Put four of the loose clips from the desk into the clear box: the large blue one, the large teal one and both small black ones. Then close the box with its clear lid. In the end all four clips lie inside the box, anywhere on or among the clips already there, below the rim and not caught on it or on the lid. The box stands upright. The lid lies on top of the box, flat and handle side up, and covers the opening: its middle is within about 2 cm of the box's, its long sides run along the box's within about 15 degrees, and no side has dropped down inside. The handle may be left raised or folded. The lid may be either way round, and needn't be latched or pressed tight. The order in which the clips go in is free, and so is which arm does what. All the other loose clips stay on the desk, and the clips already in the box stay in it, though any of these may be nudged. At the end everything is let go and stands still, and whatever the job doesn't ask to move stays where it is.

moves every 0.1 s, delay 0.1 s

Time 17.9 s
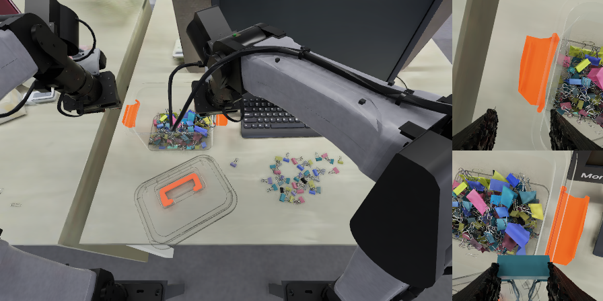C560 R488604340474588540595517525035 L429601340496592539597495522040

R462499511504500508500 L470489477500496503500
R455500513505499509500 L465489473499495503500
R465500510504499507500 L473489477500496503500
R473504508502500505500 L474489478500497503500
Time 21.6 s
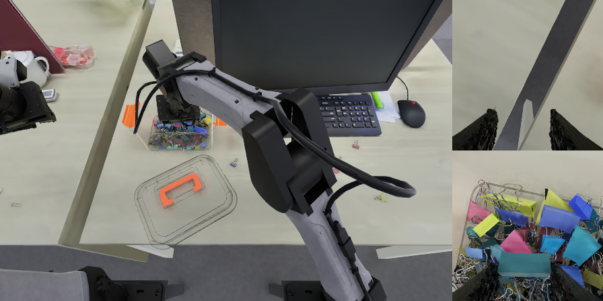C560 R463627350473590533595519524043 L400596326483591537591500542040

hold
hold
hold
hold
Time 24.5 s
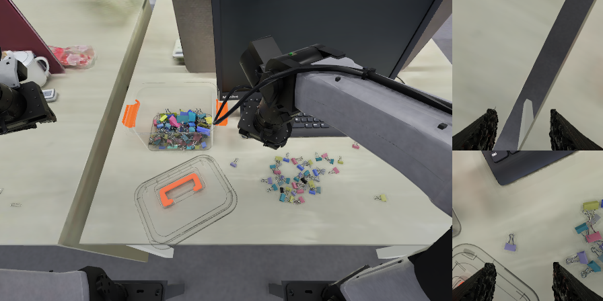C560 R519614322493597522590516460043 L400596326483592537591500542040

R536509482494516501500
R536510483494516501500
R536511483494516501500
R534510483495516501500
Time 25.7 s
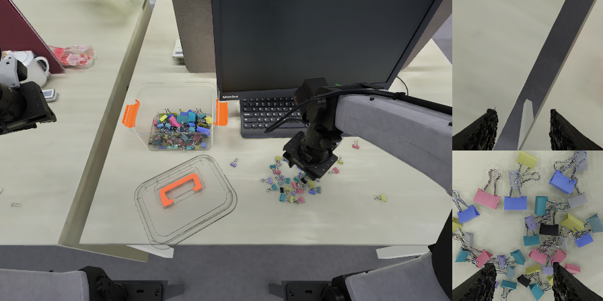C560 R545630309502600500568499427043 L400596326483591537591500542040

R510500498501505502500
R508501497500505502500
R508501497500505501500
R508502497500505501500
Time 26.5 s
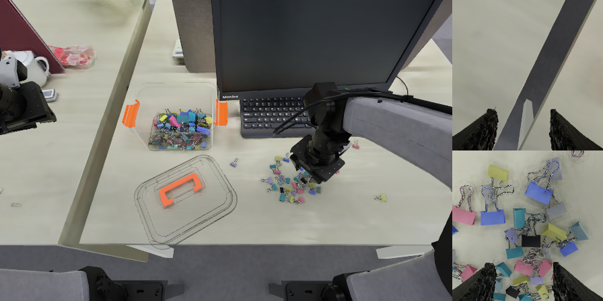C560 R550632308502600498563497423043 L400596326483591537591500542040

R502499499
R502499499
hold
hold
hold
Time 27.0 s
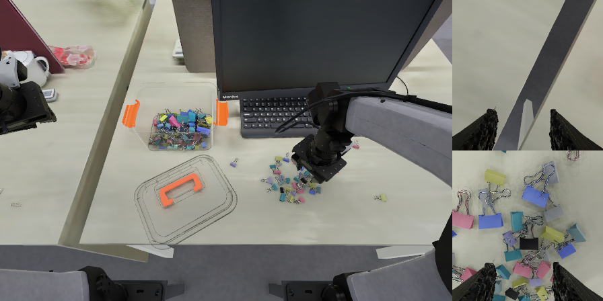C560 R551632308502600498562497422043 L400596326483591537591500542040

hold
hold
hold
hold
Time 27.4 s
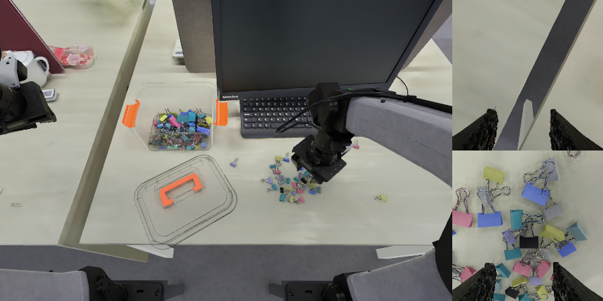C560 R550632308501600498562498421043 L400596326483591537591500542040

R503505500501500500495
R504509500501499500495
R504509501501499500491
R502509504502498500491
R501509506502498500491
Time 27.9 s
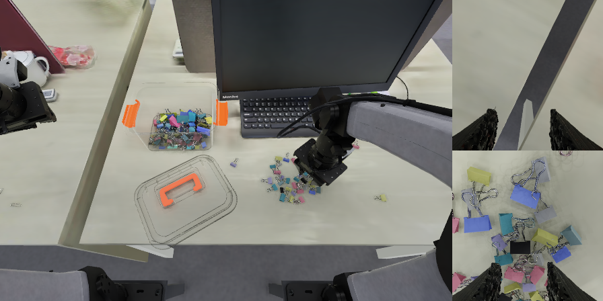C560 R552635306501600497561497421033 L400596326483591537591500542040

R501511504501499500491
R501509504501499500492
R501511503
R500512503
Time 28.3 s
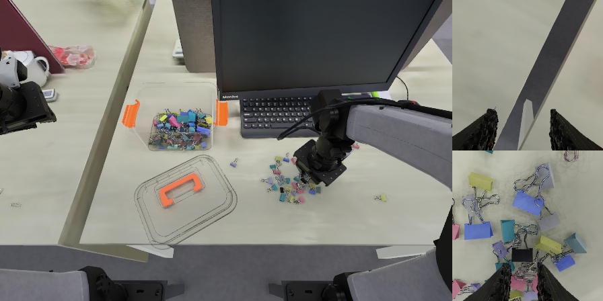C560 R552636307501600499562499421021 L400596326483591537591500542040

R500514502
R500511502
R500508503
R500505503
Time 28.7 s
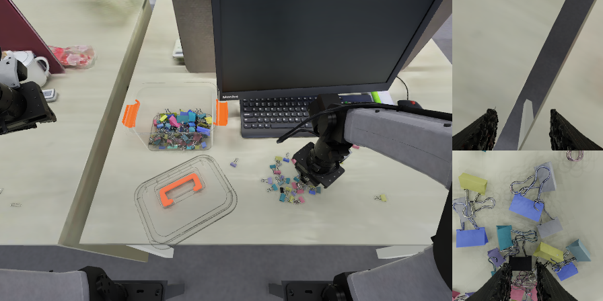C560 R552639307501600499562499421021 L400596326483591537591500542040

R500505503
R500505502
R500505502
R500504501
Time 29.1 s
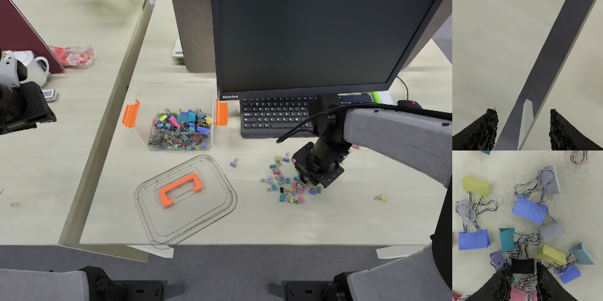C560 R552639307501600499562499421021 L400596326483591537591500542040

R500502501
hold
hold
hold
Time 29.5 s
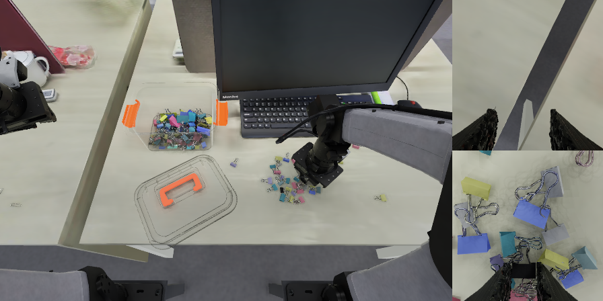C560 R552640307501600499562499422021 L400596326483591537591500542040

hold
R500500500500500500495
R500500500500500500495
R500500500500500500491
R500500500500500500492
R500500500500500500493
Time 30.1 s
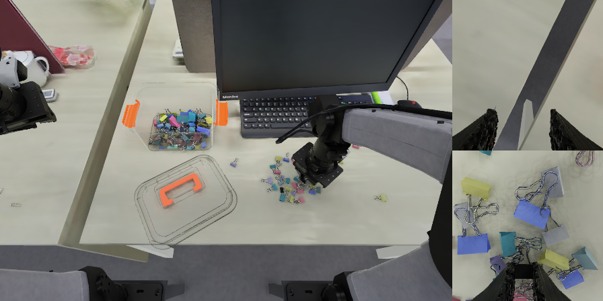C560 R552640307501600499562499422016 L400596326483591537591500542040

R500500500500500500495
R500500500500500500495
R500500500500500500506
hold
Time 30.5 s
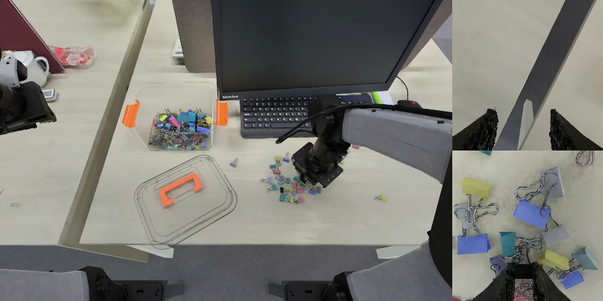C560 R552640307501600499562499422016 L400596326483591537591500542040

hold
hold
R500487500502496500500
R499475501504492500500
R488458506507487500500
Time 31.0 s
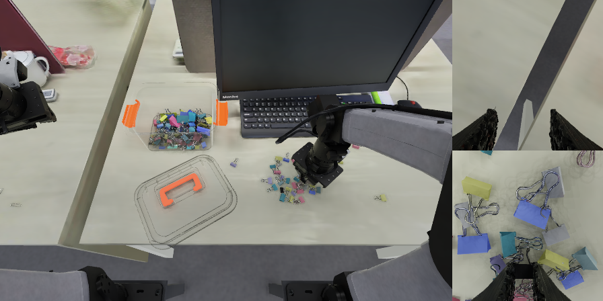C560 R552640307501600499563499422016 L400596326483591537591500542040

R478442511511482501500
R462439519514479501500
R451445520513476501500
R446453518511476501500
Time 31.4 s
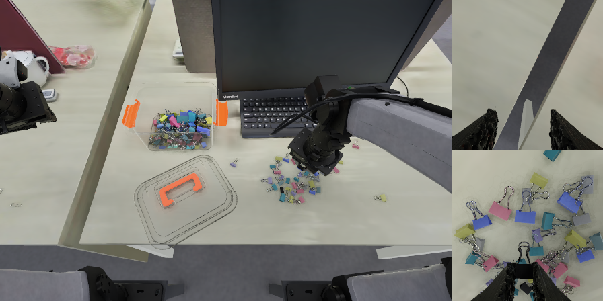C560 R545627313499599511575508435016 L400596326483591537591500542040

R447456519511477501500
R453460518510480501500
R458466516509483500500
R463473513507485499500
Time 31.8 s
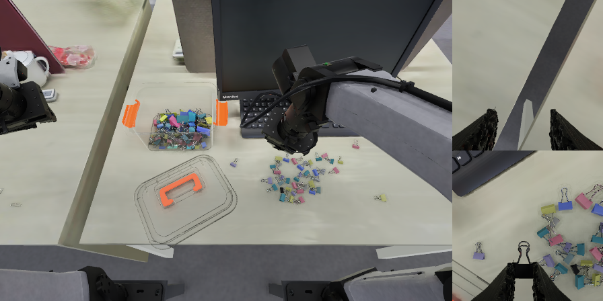C560 R529615321493597523588517456016 L400596326483591537591500542040

R464477513507485499500
R463477515507485499500
R462477517508485499500
R459479518509484500500
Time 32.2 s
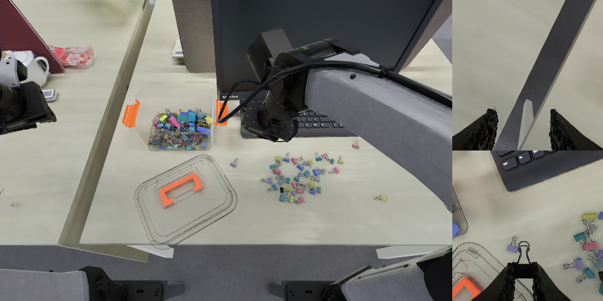C560 R518610325489596527593519469016 L400596326483591537591500542040

R458482518510484500500
R458483519510484500500
R455485523512484501500
R452485527513484501500
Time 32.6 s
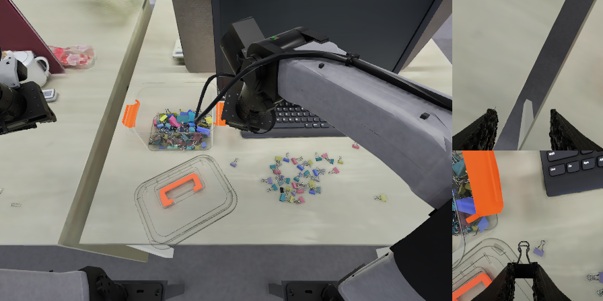C560 R505607329484594529597520487016 L400596326483591537591500542040

R452486528514484502500
R450486529515484503500
R450486529515484503500
R449485529515484503500
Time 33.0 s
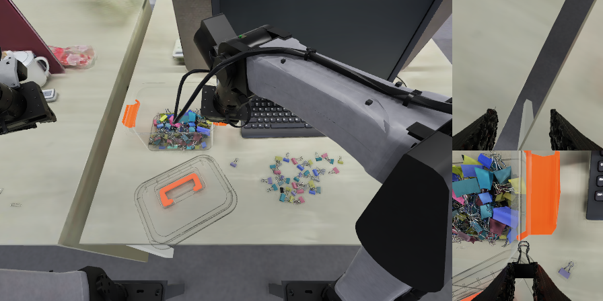C560 R495607334480593532598521501016 L400596326483591537591500542040

R450491529514485503500
R452498528513485503500
R460509525508490501500
R464517523504493500500
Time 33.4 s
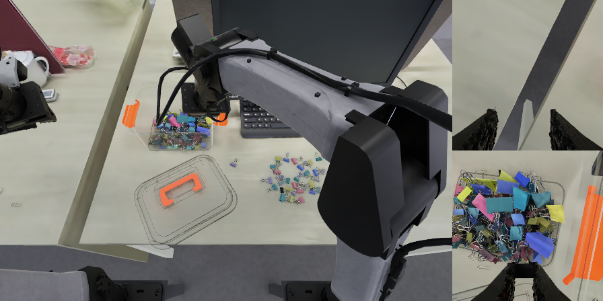C560 R482610342475590536596519518016 L400596326483591537591500542040

R471519519501496499500
R477517514501497499500
R483513509500498499500
R486509506500498499500
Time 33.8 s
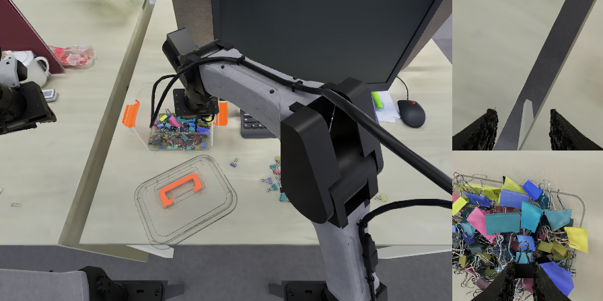C560 R476621347477591533596517521016 L400596326483591537591500542040

R487502504
R489501502500498499500
R490501501
R489502501
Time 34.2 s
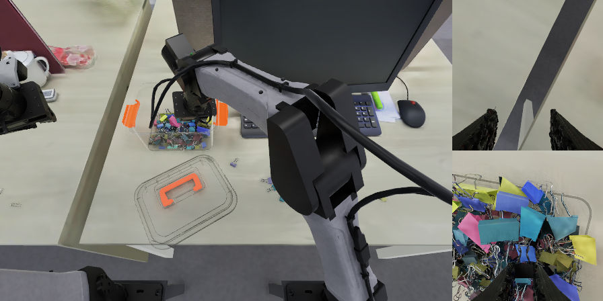C560 R475624349478592532596516521016 L400596326483591537591500542040

R490505500500498499500
R490505500499498499500
R490504501
R490503500500498499500
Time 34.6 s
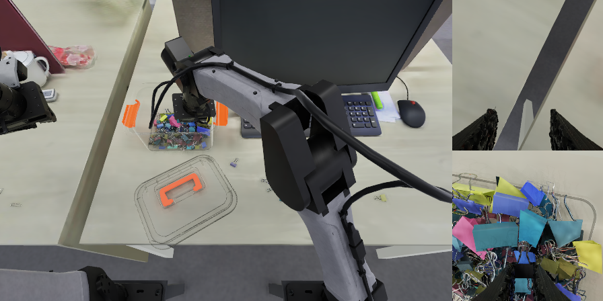C560 R474627350478593530597516521016 L400596326483591537591500542040

R491499499
R491498499
R491498498
R492498498
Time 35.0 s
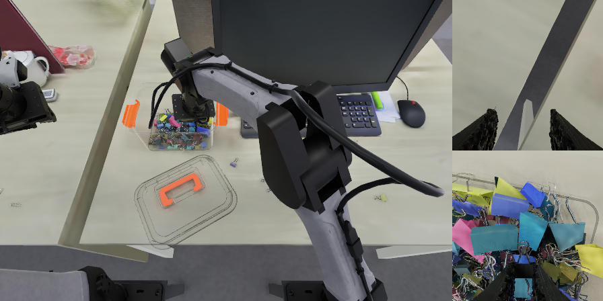C560 R474628350479593530597515521016 L400596326483591537591500542040

R491498499
R491498498
R493498498
R496497498
R499497501
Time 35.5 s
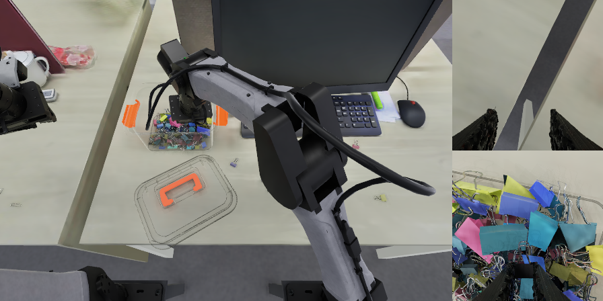C560 R472628349479593529596515522016 L400596326483591537591500542040

R501497502
R501498502
hold
hold
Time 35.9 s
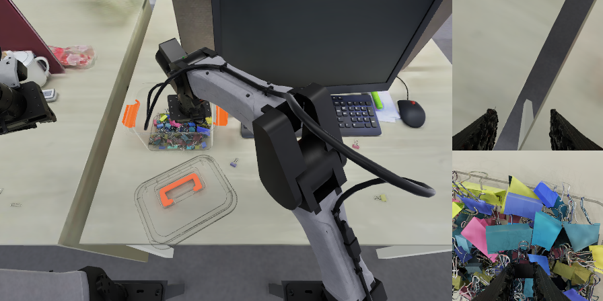C560 R471627349478593530596515523016 L400596326483591537591500542040

R501500501500501500514
R501500501500501500512
R501500501500501500507
hold
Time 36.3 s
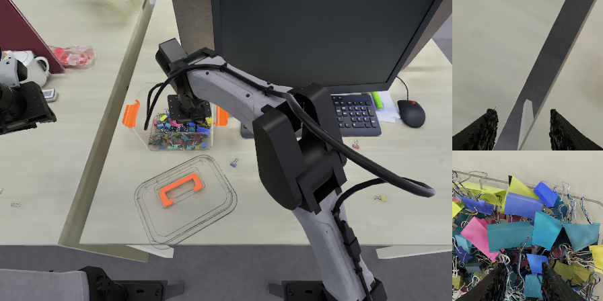C560 R471627349478593530596515523028 L400596326483591537591500542040

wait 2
R503488498502501501500
R504477495504500503500
R507461492507500505500
R509443489510500508500
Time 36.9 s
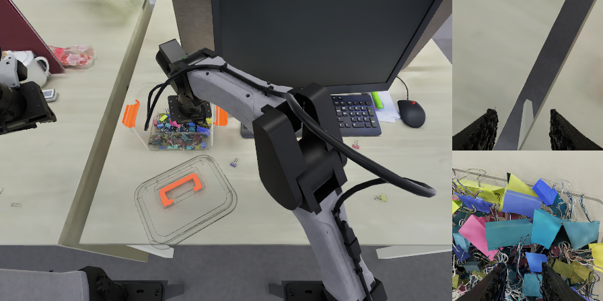C560 R472628348479594528596515523028 L400596326483591537591500542040

R509429492514501511500
R508426493516500513500
R514440489513495508500
R520455485509489503500
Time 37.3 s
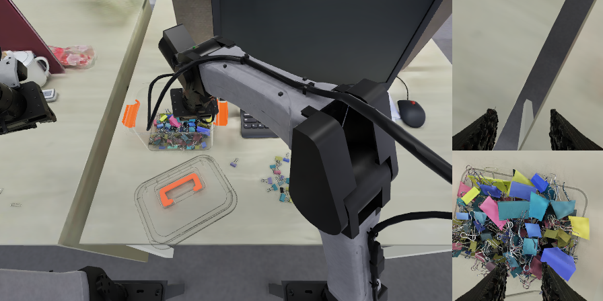C560 R476614343474590535595518524028 L400596326483591537591500542040

R529471482505483498500
R536480477502479496500
R529485478501482496500
R528487474500480496500
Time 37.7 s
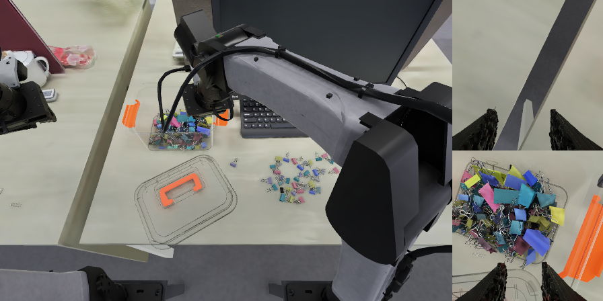C560 R485607339473590535592514536028 L400596326483591537591500542040

R529488470499477495500
R525490472499481496500
R529489471499480496500
R531489469499478495500
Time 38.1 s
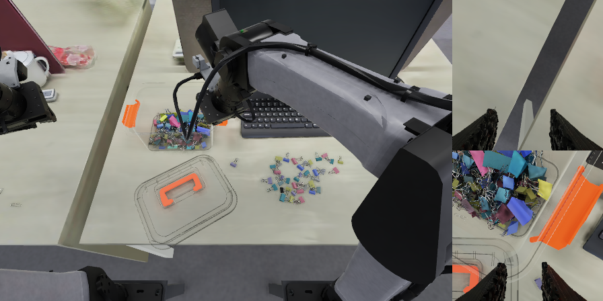C560 R492607334474592529586509549028 L400596326483591537591500542040

R526491472499481496500
R529493470499480496500
R530496467498478495500
R525497470498481496500
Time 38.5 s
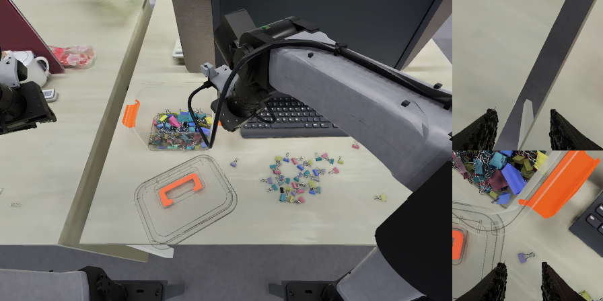C560 R500606329476594523578504563028 L400596326483591537591500542040

R527500471498480496500
R528504469498478495500
R524504472498481497500
R525507471498480496500
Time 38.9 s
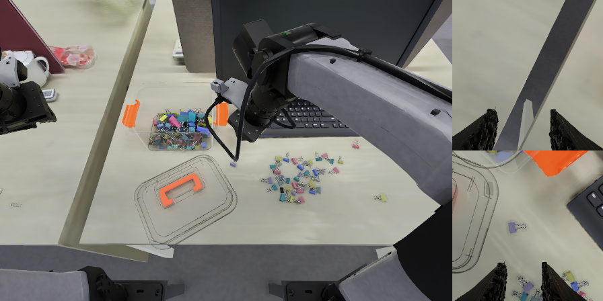C560 R510609322480597516564501577028 L400596326483591537591500542040

R525511471498478496500
R521509475499482497500
R522513476499481496500
R523517476499479495500
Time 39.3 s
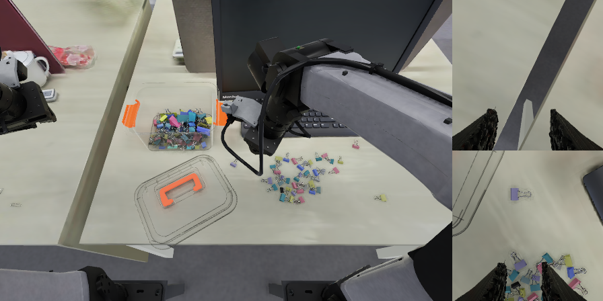C560 R517613317484598509551500586028 L400596326483591537591500542040

R520513479500482496500
R523515481501481495500
R524517483502479494500
R521513485503483495500
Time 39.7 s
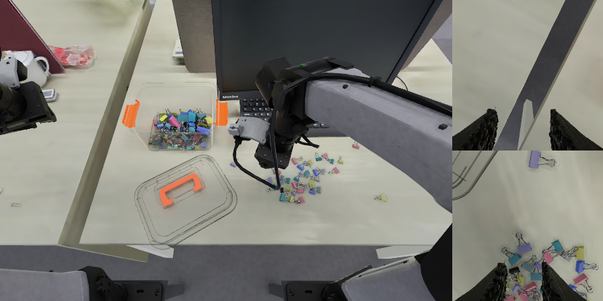C560 R523619311488599502536503593028 L400596326483591537591500542040

R520513487503483495500
R518511490504484496500
R518512490503485496500
R516510491503487497500
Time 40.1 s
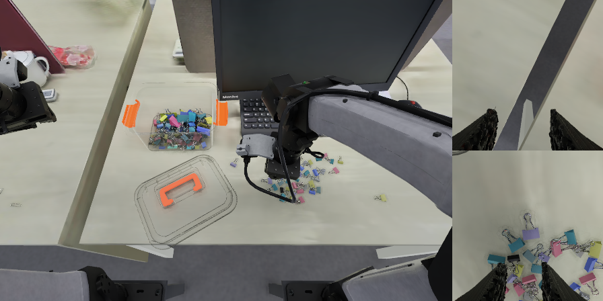C560 R529626306495600498518503598028 L400596326483591537591500542040

R514507493503489498500
R512505493503491498500
R511504493503492498500
R510503493503493499500
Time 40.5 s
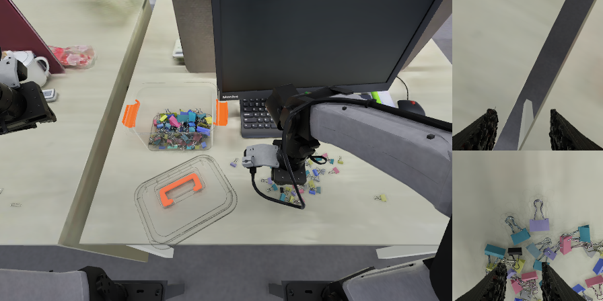C560 R533630304499600497508503600028 L400596326483591537591500542040

R509503493503494499500
R509503493503494499500
R509503493503494499500
R508501494502496499500
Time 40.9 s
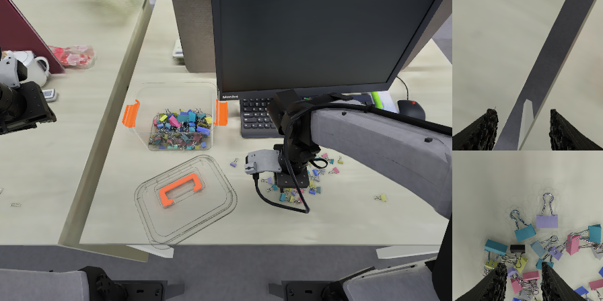C560 R535632303501600497502503600028 L400596326483591537591500542040

R506499496502497500500
R504497497
R504497496
R504497496
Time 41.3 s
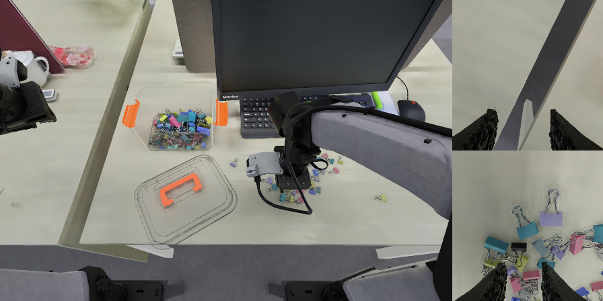C560 R535633302502600497499503600028 L400596326483591537591500542040

R504497496
R503498496
R501499497
hold
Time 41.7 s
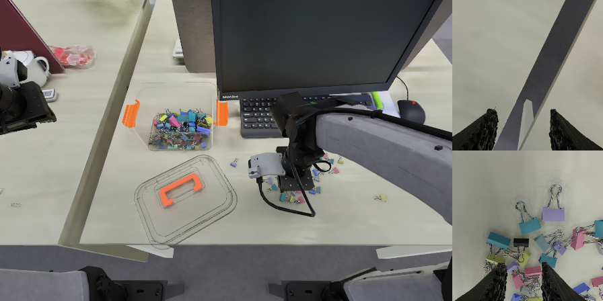C560 R536632302501600499499501600028 L400596326483591537591500542040

hold
hold
hold
R504505500500501500495
R508511499500501500495
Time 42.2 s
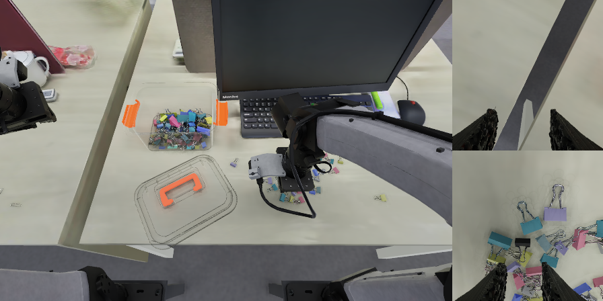C560 R536632301501600499499501600027 L400596326483591537591500542040

R509516499
R507517501
R502511503
R500512504
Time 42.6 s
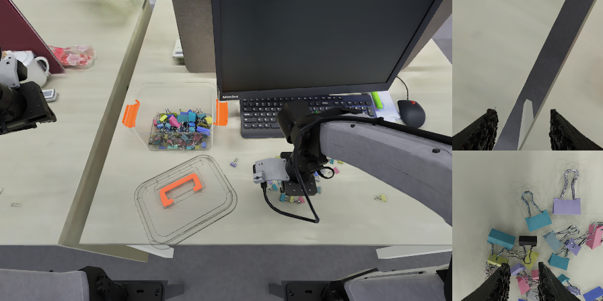C560 R539636300501600499500501600023 L400596326483591537591500542040

R499513503
R500514501
R499512499
R498510499
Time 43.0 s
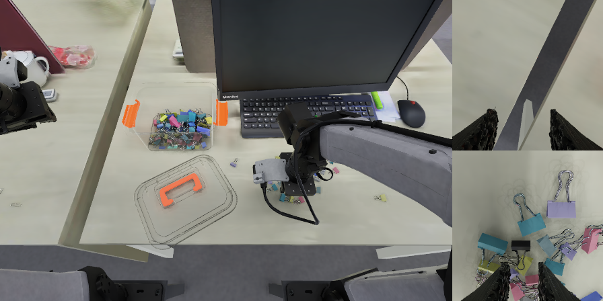C560 R539637301501600501500499600023 L400596326483591537591500542040

R496508499
R494508498
R492508497497501499500
R489508498
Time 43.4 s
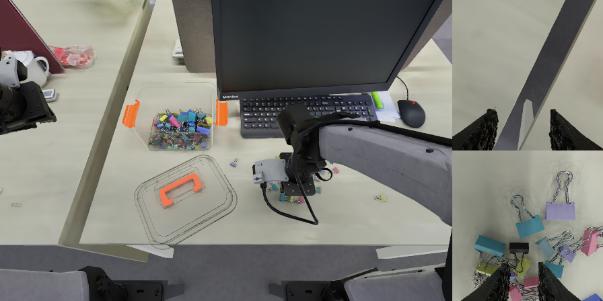C560 R539638302501600502499498600023 L400596326483591537591500542040

R490507498
R493507499497501499500
R496506499497501499500
R496506500
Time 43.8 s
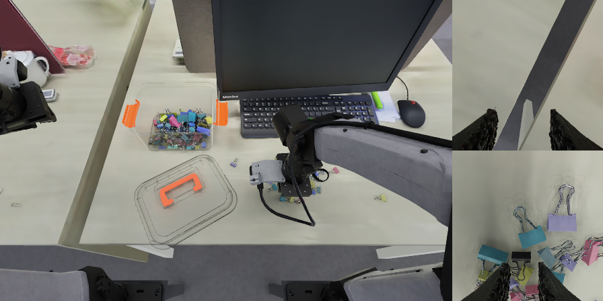C560 R537639301501600501499499600023 L400596326483591537591500542040

R496506500
R496506500
R496504500
R497504499
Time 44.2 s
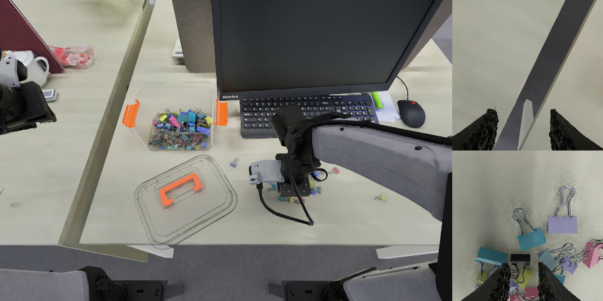C560 R537639301501600501499499600023 L400596326483591537591500542040

R497502498
R498502498
R499502498
R499502498
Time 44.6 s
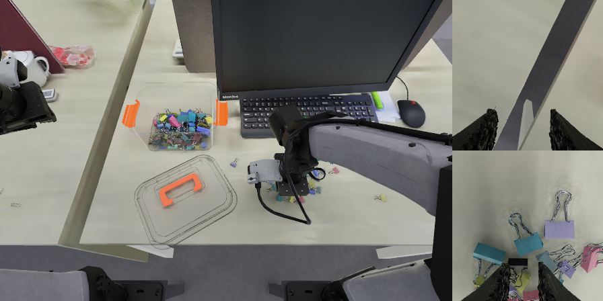C560 R536639302502600500500500600023 L400596326483591537591500542040

R499502497
R500502497
R500502497
R500502497
R500502497
R500502497
R500500497
R500499496
R499499496
R498499496
R498500497
R497501496
R498501496
R498501496
R499501497
R499501497
R499501497
R499501497
R499501497
R499501497
R499501497
R499501497
R499501497
R499501497
R499501497
R499501497499500501495
R499501497499500501495
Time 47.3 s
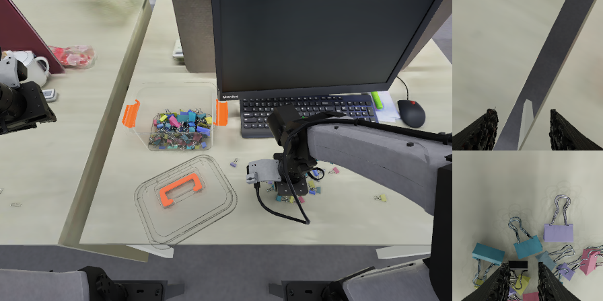C560 R536640302502600500500500600022 L400596326483591537591500542040

R499501496499500501491
R500501495498500501491
R500501494498500501493
R500501494498500501495
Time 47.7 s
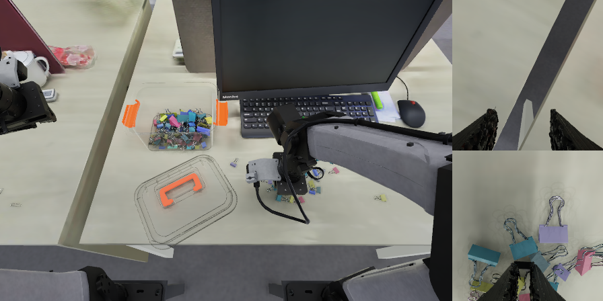C560 R536639303502600501500499600011 L400596326483591537591500542040

R500501494498500500495
R500501494498500500495
R501501494
R501501494
